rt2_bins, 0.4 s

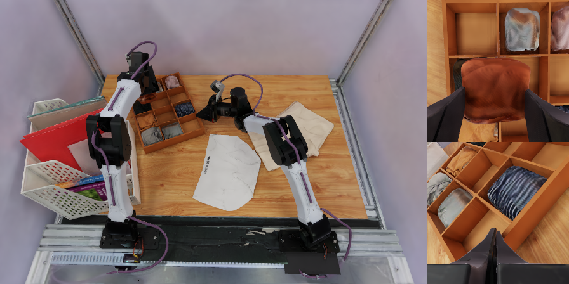R 492 88 66, 25 95 -17, 84 -30 -46, 0. L 563 311 132, 66 24 -71, 36 -93 1, 59. Camera -173 6 958, 51 2 -86, 2 -100 -1

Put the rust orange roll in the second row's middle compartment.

0 128 128 128 128 128 128 255 105 100 128 131 130 128 115
